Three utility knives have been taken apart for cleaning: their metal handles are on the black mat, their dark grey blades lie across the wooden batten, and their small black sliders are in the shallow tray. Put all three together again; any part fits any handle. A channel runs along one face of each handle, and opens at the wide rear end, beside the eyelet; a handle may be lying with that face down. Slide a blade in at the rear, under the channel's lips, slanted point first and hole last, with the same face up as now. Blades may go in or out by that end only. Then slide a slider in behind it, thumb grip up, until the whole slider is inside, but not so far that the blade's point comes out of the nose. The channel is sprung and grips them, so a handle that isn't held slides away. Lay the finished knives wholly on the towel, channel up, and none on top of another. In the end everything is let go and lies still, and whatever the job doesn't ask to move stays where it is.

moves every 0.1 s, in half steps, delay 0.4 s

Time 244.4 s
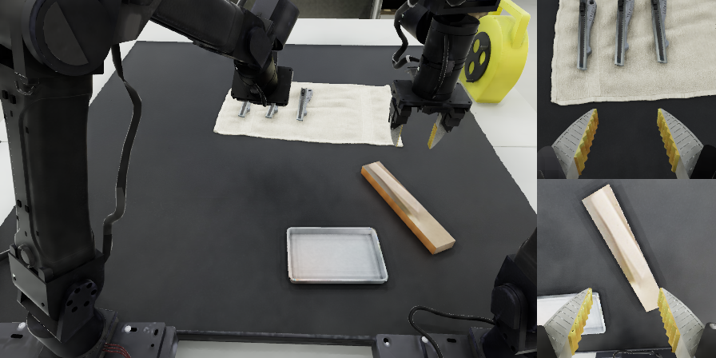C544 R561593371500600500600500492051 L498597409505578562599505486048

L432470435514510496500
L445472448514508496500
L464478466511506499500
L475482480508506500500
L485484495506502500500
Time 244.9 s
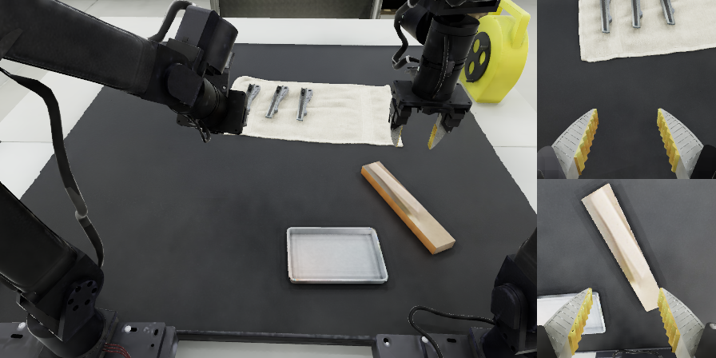C544 R561593371500600500600500492051 L479593383512573567598503479048

L489486501506500500500
L493486504
L492486506506498502500
L493484508506498500500
L493484508506498500500
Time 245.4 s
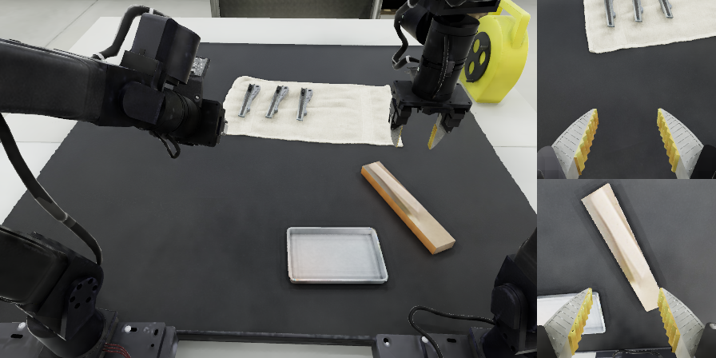C544 R561593371500600500600500492051 L473591376517571569597502475048

L493486508506498500500
L496488507
L498492506
L499494504
L499496504
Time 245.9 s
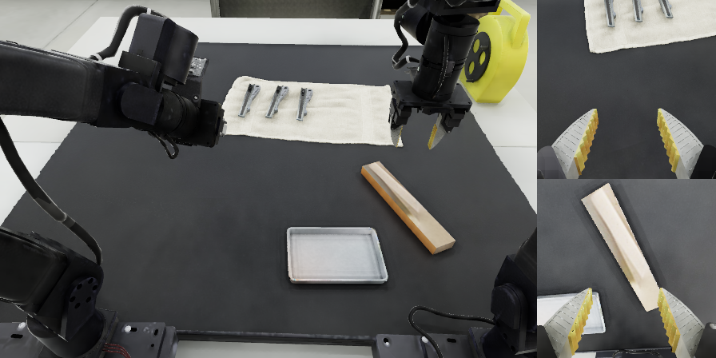C544 R561593371500600500600500492051 L473591376517570569597502475048

L499496502
hold
hold
hold
hold
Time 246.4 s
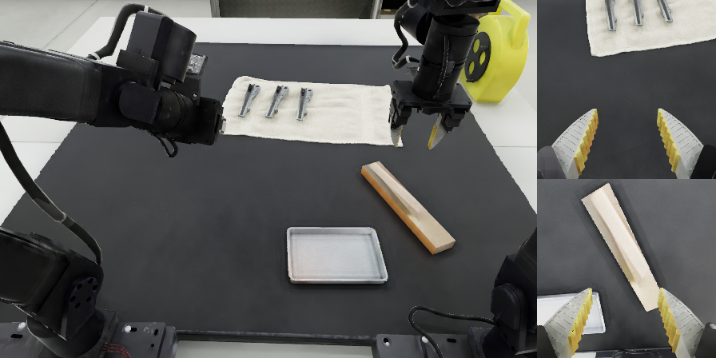C544 R561593371500600500600500492051 L473590376517569570597502475048

hold
hold
hold
hold
hold
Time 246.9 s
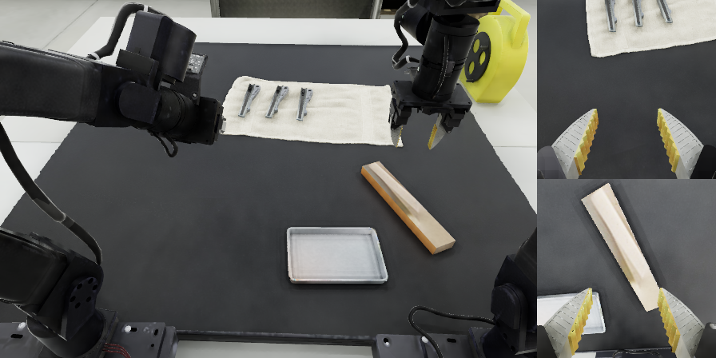C544 R561593371500600500600500492051 L473590376517569570597502475048

hold
hold
hold
hold
hold
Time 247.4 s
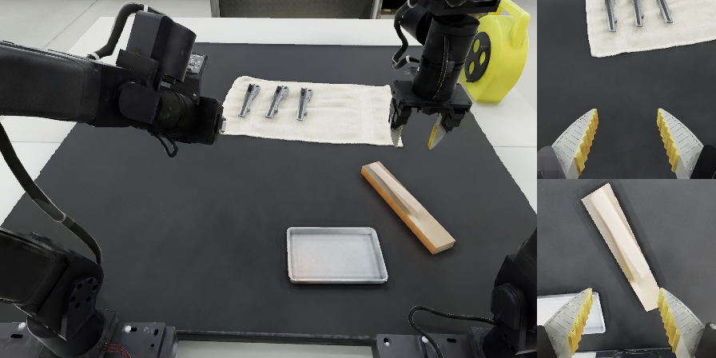C544 R561593371500600500600500492051 L473590376517569570597502475048

done
